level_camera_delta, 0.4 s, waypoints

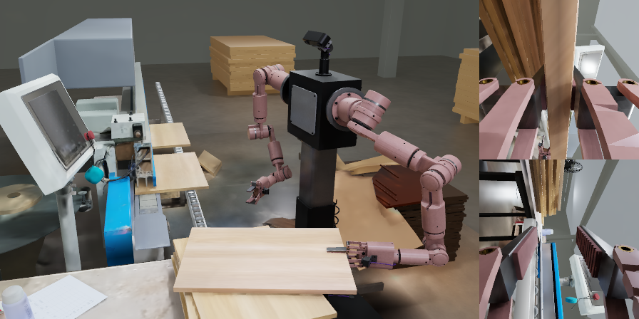R 43 857 1865, -40 -11 -91, 5 -99 9, 44. L 292 781 1265, -99 2 12, -2 -100 -1, 15. Camera 923, 0 34 94, 100 0 0

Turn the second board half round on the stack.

R500500500500500500501 L496505496500504500485
